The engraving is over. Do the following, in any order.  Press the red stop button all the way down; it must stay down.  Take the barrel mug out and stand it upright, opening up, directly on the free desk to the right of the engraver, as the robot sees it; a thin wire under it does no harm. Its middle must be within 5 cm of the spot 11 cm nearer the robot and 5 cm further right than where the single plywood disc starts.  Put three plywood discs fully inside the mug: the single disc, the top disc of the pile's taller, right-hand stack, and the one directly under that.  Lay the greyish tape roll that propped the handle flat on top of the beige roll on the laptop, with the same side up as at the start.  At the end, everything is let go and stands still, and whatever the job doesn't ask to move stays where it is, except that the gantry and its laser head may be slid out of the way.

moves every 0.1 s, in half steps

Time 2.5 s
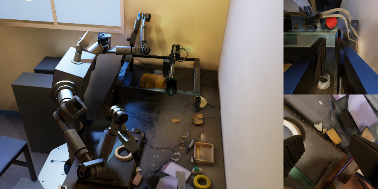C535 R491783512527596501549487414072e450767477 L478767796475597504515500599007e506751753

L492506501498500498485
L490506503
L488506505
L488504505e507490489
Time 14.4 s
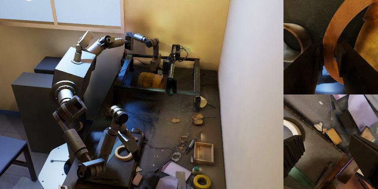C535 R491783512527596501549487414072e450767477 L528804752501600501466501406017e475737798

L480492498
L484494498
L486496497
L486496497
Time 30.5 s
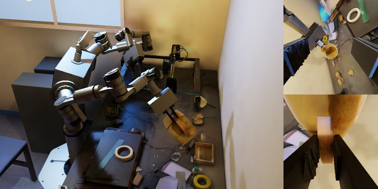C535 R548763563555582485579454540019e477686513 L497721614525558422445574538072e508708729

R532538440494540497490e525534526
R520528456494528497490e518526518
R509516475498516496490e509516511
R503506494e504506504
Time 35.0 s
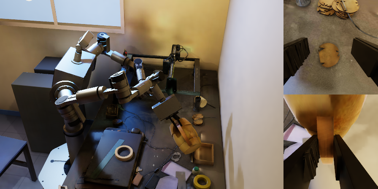C535 R553769554553579470585452523019e481691517 L561809630563576512519500402070e495742688

L507522505500500500495
L507526507
L507526505500500500494
L506524503500500500495
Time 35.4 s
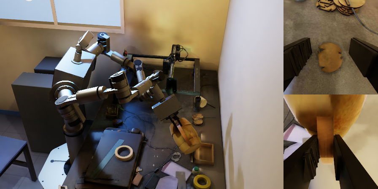C535 R553769554553579470585452523019e481691517 L563814631563576512519500402063e494744689

L506524503
L504518504
L500510502
L500508502
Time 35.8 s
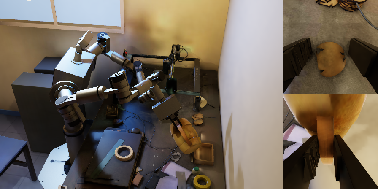C535 R553769554553579470585452523019e481691517 L564818631563576512519499402063e493746688

L500508500
L500508500
L500504500500500500495
L500502500500500500495
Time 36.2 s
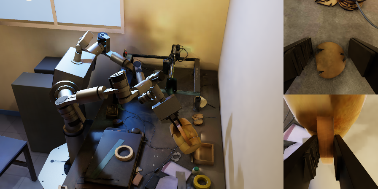C535 R553769554553579470585452523019e481691517 L564818631564576512519500402060e493747688

L498502500500500500494
L498502500500500502494
L500502500500500502494
L500502500500500500494
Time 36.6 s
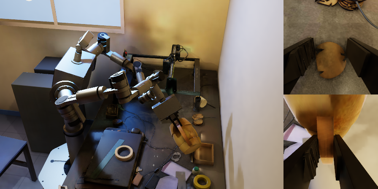C535 R553769554553579470585452523019e481691517 L564818631563576512519499402052e493747688

L498502500500500500494
L500502502502500500494
L500502502500500500494
L498500500500500500495
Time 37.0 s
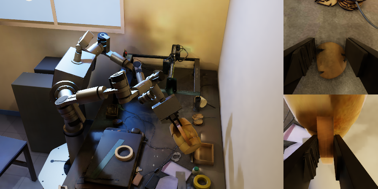C535 R553769554553579470585452523019e481691517 L564818631564576512519499402049e493747688

L500500502500500500495
L500498500500500500507
L500492500
L498484500
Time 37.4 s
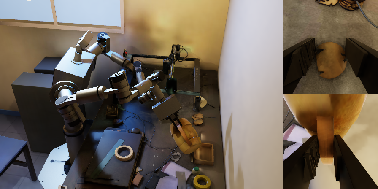C535 R553769554553579470585452523019e481691517 L563818631563577512519500402049e493746688

L500474500
L500474498
L502472498
L502470500
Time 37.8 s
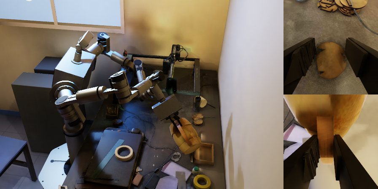C535 R553769554553579470585452523019e481691517 L563813632563577513520500402049e494744689

L502480500e506480501
L500494500e504486500
L502496500
hold
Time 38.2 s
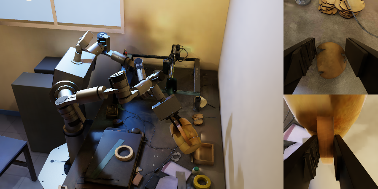C535 R553769554553579470585452523019e481691517 L563812632563577513519500402049e495741689

hold
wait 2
L503498488498508500500e502498504
L506492457494526501500e512496517
L506478421490550499500e522492534
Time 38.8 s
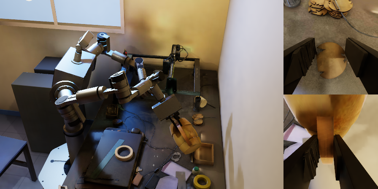C535 R553769554553579470585452523019e481691517 L564810624564577501504497400049e497741692

L497456392485568495500e531486549
L481430377481580490500e532484559
L461404375478584484500e533482565
L445386391477580476500e529482563
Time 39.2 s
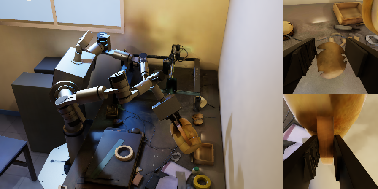C535 R553769554553579470585452523019e481691517 L559797601558570458453487413049e503738702

L437380412477570474500e522484558
L442398442481552476500e517488547
L461434470488530485500e509492529
L487476491495512494500e503498512
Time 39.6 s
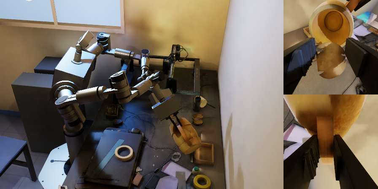C535 R553769554553579470585452523019e481691517 L547776587545554429420488441049e507735712

L500496500
hold
hold
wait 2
L509510489e497502486
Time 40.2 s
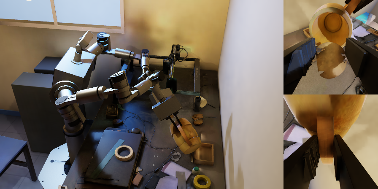C535 R553769554553579470585452523019e481691517 L547775587544553428420488442049e507735713

L527524469e488504463
L531526467e486504457
L516512484e492502477
L504502496
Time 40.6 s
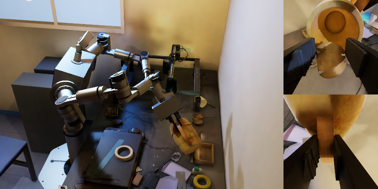C535 R553769554553579470585452523019e481691517 L552779582545553428420487441049e505736706

hold
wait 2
L505502489
L510506479
L506504483
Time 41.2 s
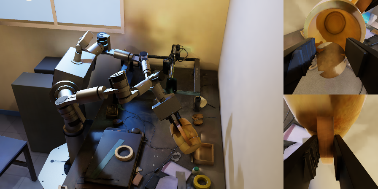C535 R553769554553579470585452523019e481691517 L554780579545553428420487442049e504736703

L506506483
L512508479
L512510477
L512510477
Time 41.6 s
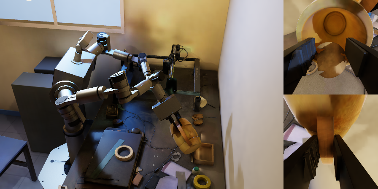C535 R553769554553579470585452523019e481691517 L556782575544553428420487442049e501736698

L510508479
L510508479
L510508477
L506506481
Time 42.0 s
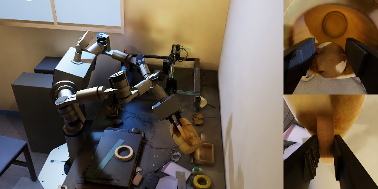C535 R553769554553579470585452523019e481691517 L558784571544553428420487442049e498736692

L501502492500500500514
hold
L500500500500500500494
L500500500500500500494
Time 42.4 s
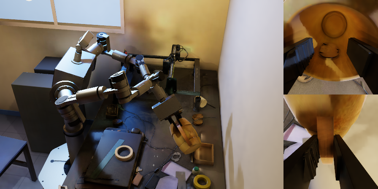C535 R553769554553579470585452523019e481691517 L558784570544553428420487442056e497736690

L500500500500500500496
hold
hold
hold
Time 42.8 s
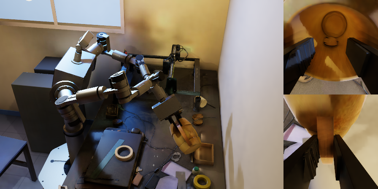C535 R553769554553579470585452523019e481691517 L558784570544553428420487442053e497736690

hold
hold
L497498508
L493496515
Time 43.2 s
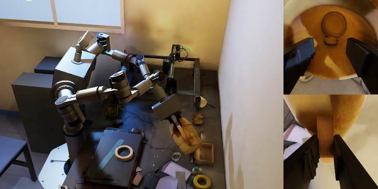C535 R553769554553579470585452523019e481691517 L558783571545553428420488442053e498736692

L492494521
L490492523
L490492523
L492494519
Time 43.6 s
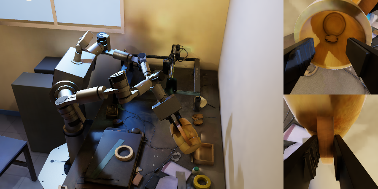C535 R553769554553579470585452523019e481691517 L556781575545552427419488442053e502735698

L494494517
L491494515
L495496511
L495490513500500500506
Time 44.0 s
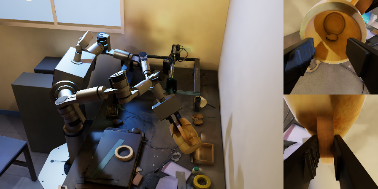C535 R553769554553579470585452523019e481691517 L554780578545553428419488442055e503735702

L492484517500498500506
L492484517
L492482517500500500506
L492480517500500500506
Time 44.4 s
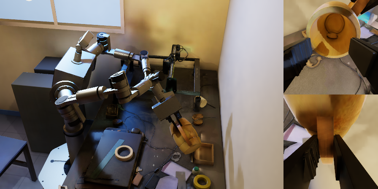C535 R553769554553579470585452523019e481691517 L552777582545553428420488441063e505734706

L494482517
L497490508
hold
hold
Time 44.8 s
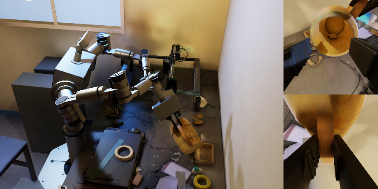C535 R553769554553579470585452523019e481691517 L552776583545553428420488441064e506734708

hold
L521524512502494502500e500502498
L575580547511476507500e495508488
L637628597519454508500e489514475
L669634636520440502500e487518469
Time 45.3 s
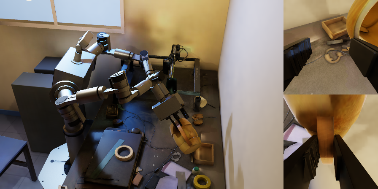C535 R553769554553579470585452523019e481691517 L572793597558560445437491423064e505735705

L668602652517440494500e485522467
L641558636513452489500e487520473
L589522587507470489500e490512483
L534506533501488494500e495506492
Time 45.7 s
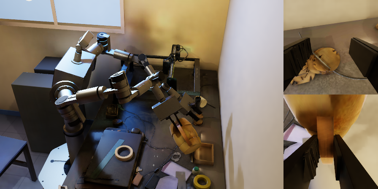C535 R553769554553579470585452523019e481691517 L597804621575559470463500407064e502738700

L505502506
hold
hold
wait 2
L502512500
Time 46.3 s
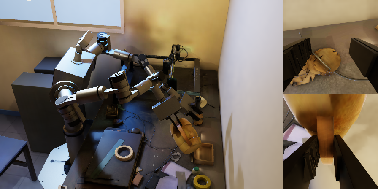C535 R553769554553579470585452523019e481691517 L597804621575559470463500407064e502739700

L502524502
L502528504
L504526504
L502526502
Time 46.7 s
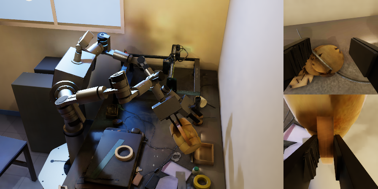C535 R553769554553579470585452523019e481691517 L598809621575559470464499407064e500743698

L502524502
L502518502
L500512502
L500508502
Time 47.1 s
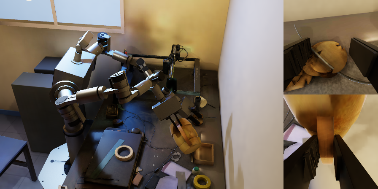C535 R553769554553579470585452523019e481691517 L598813622575559470464500407064e499745697

L500508500
L500508500
L500504500502500500495
L500502500500500502495
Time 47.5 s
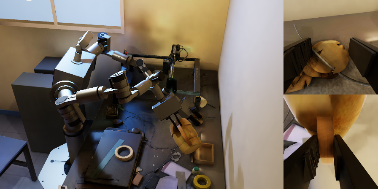C535 R553769554553579470585452523019e481691517 L599813622575559471464500407061e498746696

L500500500500500500494
L500500500500500500494
L500502500500500500494
L500500500500500500495
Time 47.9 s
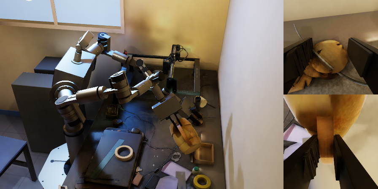C535 R553769554553579470585452523019e481691517 L599813622575559471464500407057e498746696

L500500500500500500495
L500496500500500500507
L500492500
L500482500
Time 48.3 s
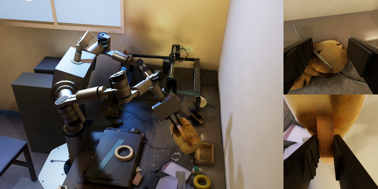C535 R553769554553579470585452523019e481691517 L598813622575559471463500407057e499745696

L500474500
L502472500
L502472500
L500472500
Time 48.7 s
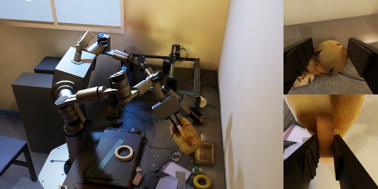C535 R553769554553579470585452523019e481691517 L598808622575560471463500407057e501742699

L500480500
L502492500
hold
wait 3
L491500491502504500500e502498502
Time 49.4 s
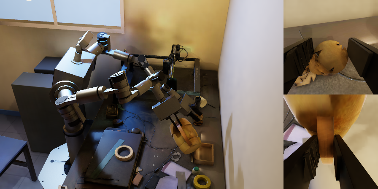C535 R553769554553579470585452523019e481691517 L598807622575559471463500407057e502740700

L465498467506516501500e505492510
L430488441508530503500e512484519
L399470416508542499500e515478527
L380444404507552493500e515476531
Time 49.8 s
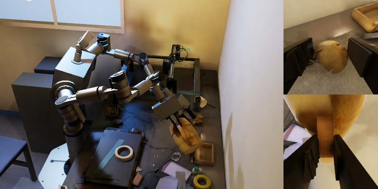C535 R553769554553579470585452523019e481691517 L581802607566562456441506420057e504737704

L367418401507556489500e515476531
L368398409502554484500e513476529
L378392426498548482500e511480527
L404404449496536482500e508484523
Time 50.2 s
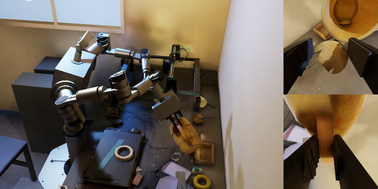C535 R553769554553579470585452523019e481691517 L554782590552555435417516447057e506733709

L441438472497522488500e505490514
L479476490500508496500e503496506
L498496498
hold
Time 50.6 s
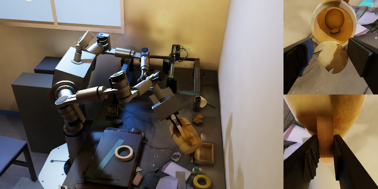C535 R553769554553579470585452523019e481691517 L549777588550553432414519452057e507731710

hold
hold
L505502489
L510506481
L512508477
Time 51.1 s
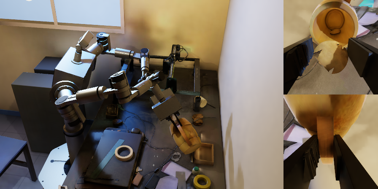C535 R553769554553579470585452523019e481691517 L551778585550553432414519452057e506732708

L512508477
L511508475
L511508475
L508506483
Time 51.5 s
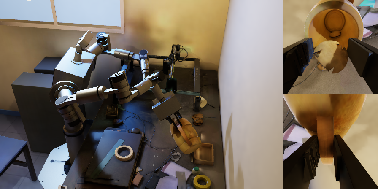C535 R553769554553579470585452523019e481691517 L553779581550553432414519452057e504732703

L508506483
L512510479
L512510477
L512510477
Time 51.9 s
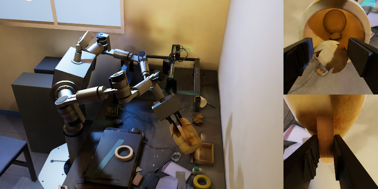C535 R553769554553579470585452523019e481691517 L556781576550553432414519452057e501732697

L506508483
L506508483
L510508479
L507506485500500500514
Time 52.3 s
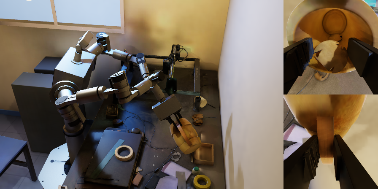C535 R553769554553579470585452523019e481691517 L557783572550553432414519452060e499733692

L502502496
L500500500500500500496
hold
hold
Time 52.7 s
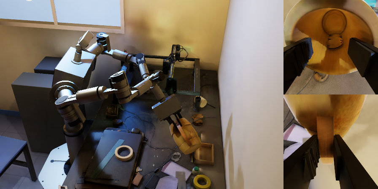C535 R553769554553579470585452523019e481691517 L557783572550553431414519452060e498733691

hold
hold
hold
L497498506
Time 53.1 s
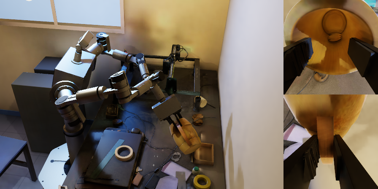C535 R553769554553579470585452523019e481691517 L557783572550553431414519452060e499733692

L493494513
L490492519
L490490523
L492490521
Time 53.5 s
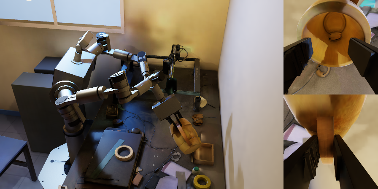C535 R553769554553579470585452523019e481691517 L555780576550553431414519453060e501732697

L493494515
L493494515
L491494515
L497496510
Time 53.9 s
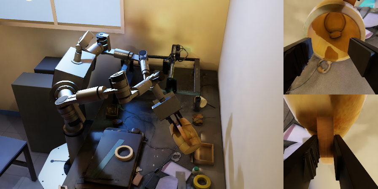C535 R553769554553579470585452523019e481691517 L554779579550553431414519453060e503731701

L495492511
L491484515
L492482517
L492482517
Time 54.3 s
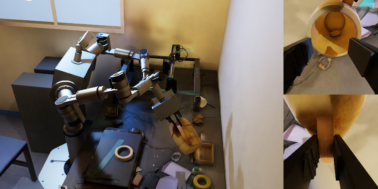C535 R553769554553579470585452523019e481691517 L552777582550553432414519453060e505731704

L492480519
L492482517
L497490508
hold
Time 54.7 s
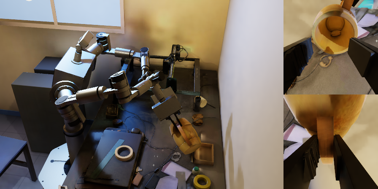C535 R553769554553579470585452523019e481691517 L551774585550553432414519453060e506729707

hold
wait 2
L513514507500496502500e500504498
L543554526501480510500e497510490
L582596554504462518500e492514479
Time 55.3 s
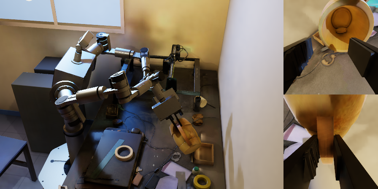C535 R553769554553579470585452523019e481691517 L555778587552554435417516447060e506729707

L611620583504448520500e489520471
L627618606502438518500e485524467
L629600620497434512500e482526466
L621568618492438505500e483526468
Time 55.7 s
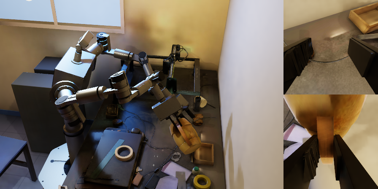C535 R553769554553579470585452523019e481691517 L585803611570563465452505413060e502735699

L603538604490448497500e485524471
L579516580489460493500e486520477
L545504548493476495500e490512485
L516500516498490498500e495506492
